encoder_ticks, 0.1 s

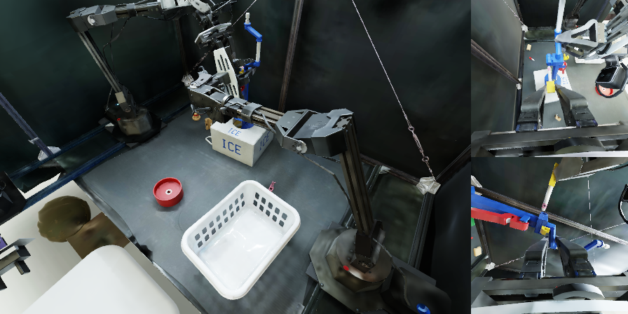R joints 0 30 -25 -89 93 -15, 209 18 347, 100 -4 0, 2 35 94, 12. L joints 54 -9 7 -46 66 64, 239 123 319, -5 -79 -61, -100 4 3, 17. Camera -345 -354 654, 54 42 -73, 62 -79 0
2052,2387,1763,1036,3111,1877,12,2665,1942,2128,1525,2798,2773,17

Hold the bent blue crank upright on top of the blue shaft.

2052,2387,1763,1036,3111,1877,0,2662,1935,2127,1526,2796,2771,0
